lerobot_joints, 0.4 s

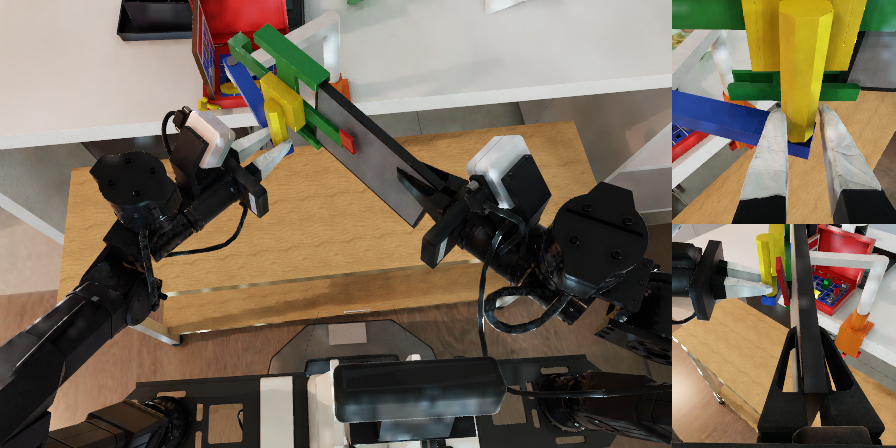R joints 58 82 -71 0 -15 5, 225 -32 293, 73 67 -17, 67 -74 0, 9. L joints -25 88 -46 -32 -21 0, 319 108 220, 69 -72 -11, -72 -69 0, 20. Camera 6 55 705, 38 -3 -93, -6 -100 0
{"right_j1.pos": 58.2, "right_j2.pos": 81.8, "right_j3.pos": -71.1, "right_j4.pos": 0.4, "right_j5.pos": -15.5, "right_j6.pos": 4.5, "right_grip.pos": 9, "left_j1.pos": -24.6, "left_j2.pos": 87.6, "left_j3.pos": -45.9, "left_j4.pos": -31.8, "left_j5.pos": -21.0, "left_j6.pos": 0.3, "left_grip.pos": 20}

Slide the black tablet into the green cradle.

{"right_j1.pos": 56.6, "right_j2.pos": 87.1, "right_j3.pos": -83.0, "right_j4.pos": 10.7, "right_j5.pos": -13.4, "right_j6.pos": 4.8, "right_grip.pos": 0, "left_j1.pos": -24.6, "left_j2.pos": 87.6, "left_j3.pos": -45.9, "left_j4.pos": -31.8, "left_j5.pos": -21.0, "left_j6.pos": 0.3, "left_grip.pos": 0}
